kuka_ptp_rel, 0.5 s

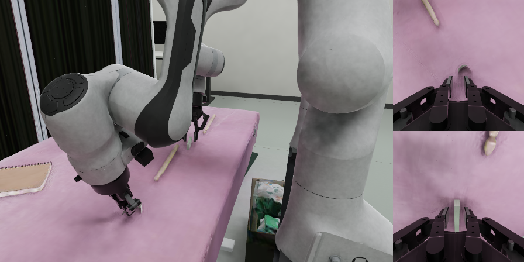R joints 10 16 -2 -146 48 152 -5, 412 -162 26, -7 34 -94, -98 -22 0, 27. L joints -14 17 25 -148 -69 141 141, 394 278 27, 9 -47 -88, -91 32 -27, 21. Camera 65 721 399, 32 -88 -35, -94 -35 1

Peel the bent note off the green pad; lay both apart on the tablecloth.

R: PTP_REL {A1 -0.08, A2 -3.48, A3 -1.54, A4 -0.98, A5 -3.76, A6 -2.29, A7 2.66}
R: GRIP(27.6)
L: PTP_REL {A1 0.14, A2 -3.53, A3 1.93, A4 -1.17, A5 5.06, A6 -0.53, A7 -3.17}
L: GRIP(20.9)
